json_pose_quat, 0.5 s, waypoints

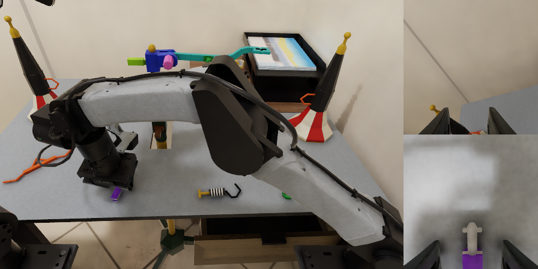R 179 163 6, 17 -3 -98, -15 -99 0, 50. L 330 259 397, 97 19 -15, 11 -89 -44, 32. Camera -166 -14 465, 75 -2 -66, -1 -100 3
{"right": {"position": [0.179, 0.163, 0.006], "rotation": [0.008, 0.993, -0.074, 0.088], "gripper": 0.050}, "left": {"position": [0.330, 0.259, 0.397], "rotation": [0.210, -0.753, 0.100, -0.616], "gripper": 0.032}}

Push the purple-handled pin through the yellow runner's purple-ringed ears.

{"right": {"position": [0.179, 0.162, 0.006], "rotation": [0.008, 0.993, -0.074, 0.089], "gripper": 0.000}}
